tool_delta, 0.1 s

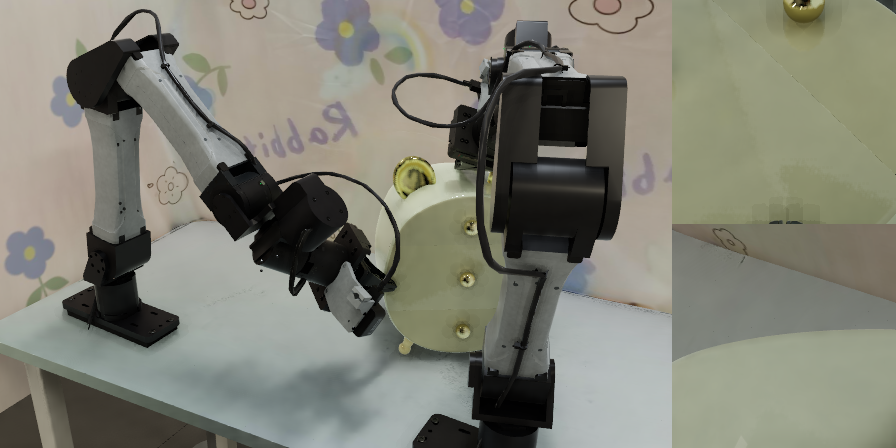R 178 284 906, -29 62 73, 94 31 11, 0. L 68 418 786, 80 48 36, -52 86 1, 1. Camera 549, 0 39 92, 100 0 0

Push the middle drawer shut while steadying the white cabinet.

R504493490501495502531 L515504461502500497539
